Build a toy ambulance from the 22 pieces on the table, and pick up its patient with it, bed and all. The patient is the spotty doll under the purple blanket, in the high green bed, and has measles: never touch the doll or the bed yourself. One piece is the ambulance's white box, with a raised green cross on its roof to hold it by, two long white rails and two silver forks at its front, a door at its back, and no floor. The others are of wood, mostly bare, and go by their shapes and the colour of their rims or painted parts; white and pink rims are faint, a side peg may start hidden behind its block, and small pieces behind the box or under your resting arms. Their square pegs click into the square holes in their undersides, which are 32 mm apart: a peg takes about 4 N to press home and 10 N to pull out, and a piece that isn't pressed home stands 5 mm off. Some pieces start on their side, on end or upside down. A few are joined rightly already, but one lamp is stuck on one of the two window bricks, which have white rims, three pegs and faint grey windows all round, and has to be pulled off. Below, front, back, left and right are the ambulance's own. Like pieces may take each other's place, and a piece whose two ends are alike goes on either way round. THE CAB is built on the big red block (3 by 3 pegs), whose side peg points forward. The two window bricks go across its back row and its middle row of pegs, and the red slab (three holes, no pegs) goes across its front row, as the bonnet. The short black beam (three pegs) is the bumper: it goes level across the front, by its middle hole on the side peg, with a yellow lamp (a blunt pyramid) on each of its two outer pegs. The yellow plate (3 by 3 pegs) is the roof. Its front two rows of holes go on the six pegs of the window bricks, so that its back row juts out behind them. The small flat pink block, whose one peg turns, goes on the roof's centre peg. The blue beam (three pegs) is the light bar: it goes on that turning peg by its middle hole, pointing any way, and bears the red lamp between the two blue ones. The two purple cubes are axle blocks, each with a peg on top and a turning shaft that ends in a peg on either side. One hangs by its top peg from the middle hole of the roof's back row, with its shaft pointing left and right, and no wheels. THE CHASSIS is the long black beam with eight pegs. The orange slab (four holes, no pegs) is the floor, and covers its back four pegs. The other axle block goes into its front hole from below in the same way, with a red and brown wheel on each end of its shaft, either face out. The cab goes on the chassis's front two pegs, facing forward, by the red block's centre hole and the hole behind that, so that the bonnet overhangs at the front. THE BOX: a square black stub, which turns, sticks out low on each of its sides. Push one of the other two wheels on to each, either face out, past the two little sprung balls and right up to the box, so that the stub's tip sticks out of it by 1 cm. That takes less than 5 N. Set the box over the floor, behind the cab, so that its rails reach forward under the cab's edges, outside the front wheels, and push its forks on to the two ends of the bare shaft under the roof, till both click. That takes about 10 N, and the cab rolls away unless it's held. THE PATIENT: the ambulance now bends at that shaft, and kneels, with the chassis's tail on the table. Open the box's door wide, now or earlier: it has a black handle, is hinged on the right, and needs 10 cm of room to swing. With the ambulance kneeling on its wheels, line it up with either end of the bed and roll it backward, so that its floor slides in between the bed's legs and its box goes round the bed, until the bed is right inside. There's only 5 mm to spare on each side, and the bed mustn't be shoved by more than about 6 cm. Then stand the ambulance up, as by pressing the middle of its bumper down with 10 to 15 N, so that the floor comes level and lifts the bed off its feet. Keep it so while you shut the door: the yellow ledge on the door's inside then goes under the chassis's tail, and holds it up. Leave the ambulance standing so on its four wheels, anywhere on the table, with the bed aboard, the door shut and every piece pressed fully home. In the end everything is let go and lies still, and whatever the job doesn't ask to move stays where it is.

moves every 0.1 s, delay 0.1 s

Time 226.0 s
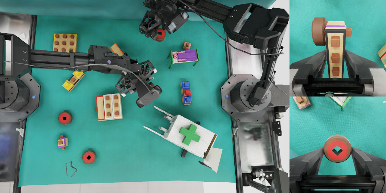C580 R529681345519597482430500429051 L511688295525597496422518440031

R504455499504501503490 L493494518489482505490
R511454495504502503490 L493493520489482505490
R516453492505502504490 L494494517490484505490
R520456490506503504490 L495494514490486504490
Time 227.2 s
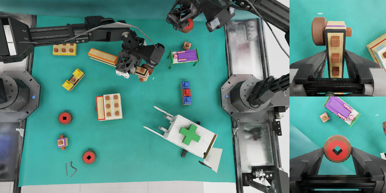C580 R549645334509600498426505433051 L505682308517595473461482410031

R503483465509493498490 L495489512490488503490
R497489464508491496490 L495491511491489503490
R491492463509490496490 L496489511491489503490
R488494465510490496490 L496489511490489503490
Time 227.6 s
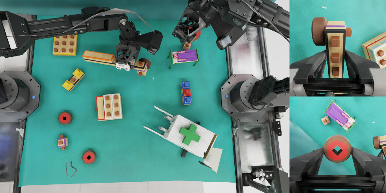C580 R549640324511599508432513428051 L503679312517593467473472408031

R487496467509490497490 L496489510490490503490
R488498466509489497490 L496488510490491503490
R489498465510489497490 L496488509490491502490
R489498467510490497490 L496489508491492502490
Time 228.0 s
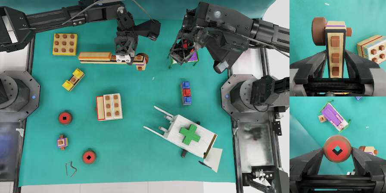C580 R545639312514597520443524422051 L501676315518589459486461409031

R490496465510490498490 L496495505494495502490
R491495464511490499490 L496500501496498502490
R491495466510490500490 L497502498
R489494465510490501490 L498501499
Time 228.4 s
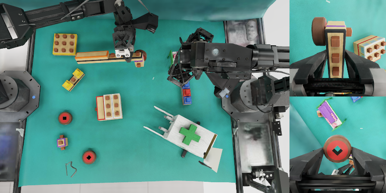C580 R542637297511593535455536418051 L500674316518587454492455411031

R487492466511491503490 L498502498
R486491466511491504490 L498502498
R475495472512495505490 L498502498
R465501480513500504490 L497502498
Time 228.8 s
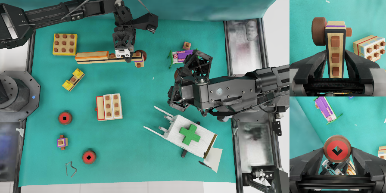C580 R538636286504588547462545419051 L500674316518587454492455411031

R461505487513502503490 L498501498
R461508493512504503490 L498502499
R459512497512506504490
R459514500512507504490
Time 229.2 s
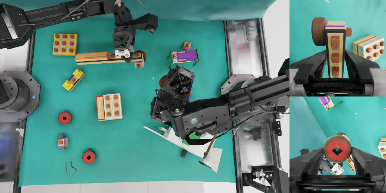C580 R527639283505582558458554427051 L500675316518587454492454411031

R460517501512507504490
R461518501511506504490
R463519502511506504490
R465521504511507504490
